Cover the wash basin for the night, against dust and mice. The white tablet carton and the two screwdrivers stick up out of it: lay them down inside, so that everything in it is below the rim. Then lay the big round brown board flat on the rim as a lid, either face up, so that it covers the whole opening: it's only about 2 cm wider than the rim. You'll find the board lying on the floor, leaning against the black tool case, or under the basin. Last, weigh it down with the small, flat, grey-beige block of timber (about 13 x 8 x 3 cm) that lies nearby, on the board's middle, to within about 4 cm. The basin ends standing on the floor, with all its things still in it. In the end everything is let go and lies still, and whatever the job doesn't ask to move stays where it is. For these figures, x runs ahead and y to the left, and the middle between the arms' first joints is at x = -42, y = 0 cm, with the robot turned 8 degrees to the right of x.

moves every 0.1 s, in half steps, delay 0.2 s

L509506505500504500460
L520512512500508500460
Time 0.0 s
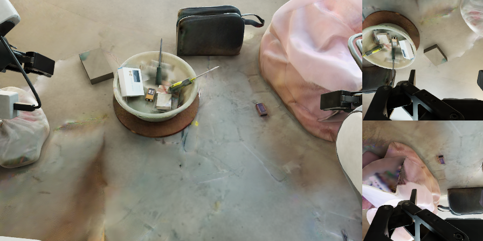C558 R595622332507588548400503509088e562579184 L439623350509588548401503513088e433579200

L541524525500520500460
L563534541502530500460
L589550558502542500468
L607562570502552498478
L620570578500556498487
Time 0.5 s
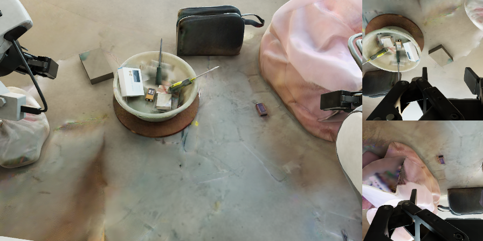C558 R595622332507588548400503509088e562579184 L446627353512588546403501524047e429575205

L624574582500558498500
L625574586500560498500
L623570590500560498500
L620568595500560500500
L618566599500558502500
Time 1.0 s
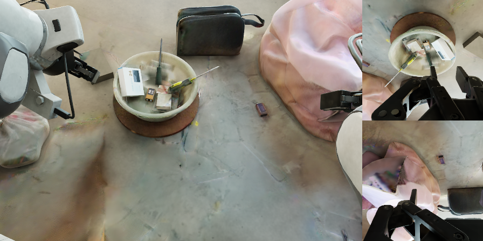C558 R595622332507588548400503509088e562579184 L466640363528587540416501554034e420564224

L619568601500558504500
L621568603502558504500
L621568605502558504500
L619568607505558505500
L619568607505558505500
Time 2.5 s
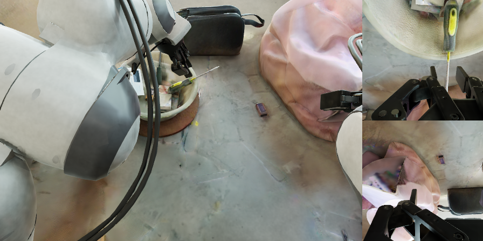C558 R595622332507588548400503509088e562579184 L524677400545589500501500600034e474567294

L513488509497504492500
L511488507497504492500
L511490505497502494500
L509492505
L506496503
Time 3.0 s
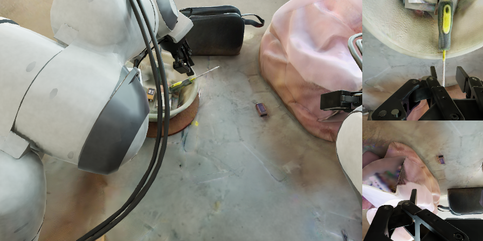C558 R595622332507588548400503509088e562579184 L526678402545589498504500600034e476569296

L506500501
hold
hold
hold
hold
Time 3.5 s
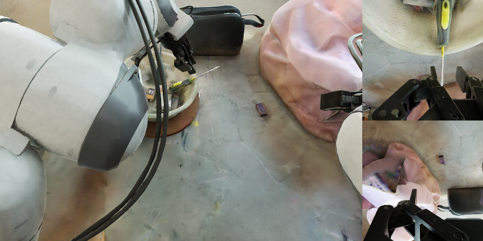C558 R595622332507588548400503509088e562579184 L527677403547588498505500600034e476570297

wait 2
L502504500
L506512499
L516528500500502500500
L526544501
L533556504502504500500
L535564510
L528554513
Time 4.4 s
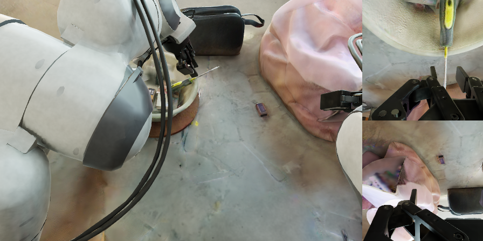C558 R595622332507588548400503509088e562579184 L530681401547588496506502600034e478572298

L520542516504502502500
L510524517506500501466
L504510518506500501466
L500502514506498501469
L499500512506498501478
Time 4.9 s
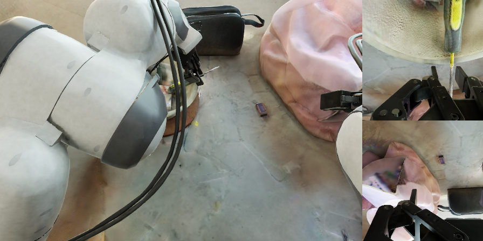C558 R595622332507588548400503509088e562579184 L534689401547588494508503600022e481576301

L499500510506498501488
L499500508
L495492507
L490484503
L470462502499488506497
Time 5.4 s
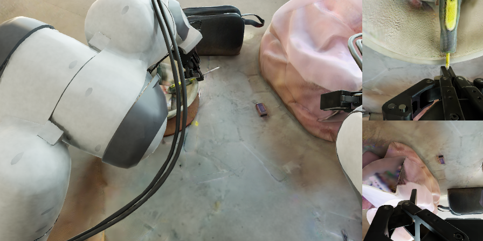C558 R595622332507588548400503509088e562579184 L534689403547588496507501600004e481576301

L448440502497476508497
L416430502490452519497
L391428497487434526497
L384460486482414532497
L387496477480402535497
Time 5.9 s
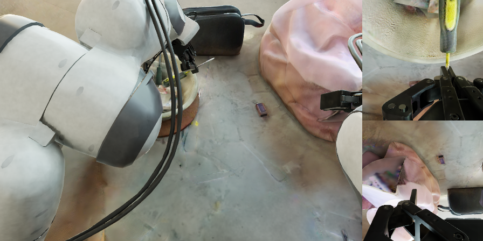C558 R595622332507588548400503509088e562579184 L528683407543590501494502600004e480574300

L398540474478396537497
L404572475478392539497
L419586481482406536497
L428590490486418536497
L445580496491444527497
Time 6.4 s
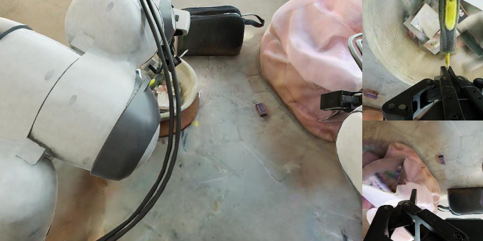C558 R595622332507588548400503509088e562579184 L509685407521597508438507578004e480571295

L460566501496464521497
L474544505500480514497
L489528505501488508497
L499518506500492504497
L503514506502494502497
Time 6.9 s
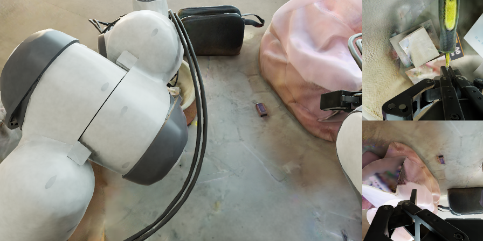C558 R595622332507588548400503509088e562579184 L501701406506600506418501557004e488579298

L502512504
L500510502
L500504500
L498502500
hold
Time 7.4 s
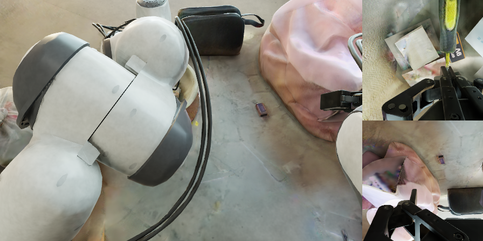C558 R595622332507588548400503509088e562579184 L501704406504600507417499556004e490581299

hold
L498500498498494500516
L500500498498496500516
L500492498498496500516
L500484498498498500506
L500458496
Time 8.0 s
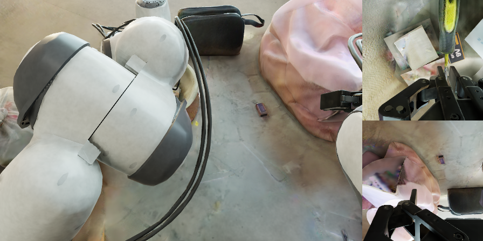C558 R595622332507588548400503509088e562579184 L501704406504600507416500554020e490580299

L500434496
L487398493498500498500
L478370486493498495500
L452360484486490488522
L429360482482482480522
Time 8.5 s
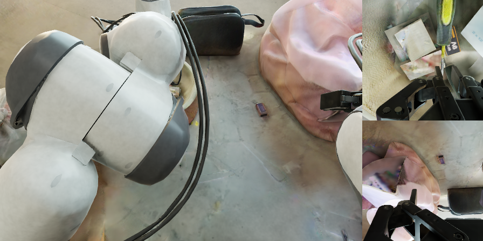C558 R595622332507588548400503509088e562579184 L501698409505600509415499553021e487578298

L395392484474472471520
L372424489469464463510
L368462491469462459500
L381488496471464459500
L421504495478474466500
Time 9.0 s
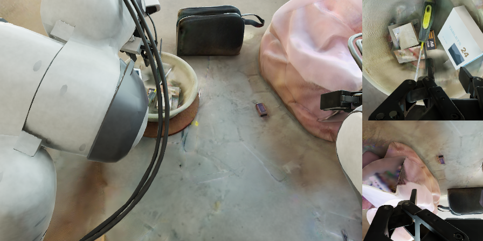C558 R595622332507588548400503509088e562579184 L481679410521598499408520533043e473570299

L453508497483484474500
L486506498488494485500
L506504499493502491500
L514500498496506496500
L514498498498506496500
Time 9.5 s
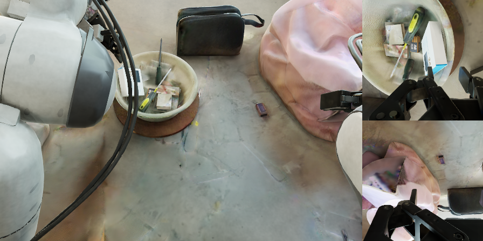C558 R595622332507588548400503509088e562579184 L468680410536593494408537516042e465570305

L508496497498506496500
L505494495498504496500
L502494496
L500496498
hold
